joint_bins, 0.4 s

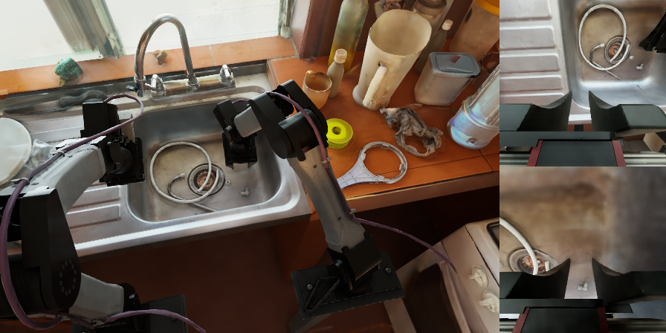R joints 22 146 88 -15 9 25, 432 -70 16, 32 -3 -95, -8 -100 0, 46. L joints -4 86 49 -24 0 -1, 321 208 215, 48 -3 -88, -5 -100 1, 35. Camera -116 13 907, 51 -11 -85, -20 -98 0

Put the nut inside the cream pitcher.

129 112 129 110 125 118 122 128 128 128 128 128 128 101
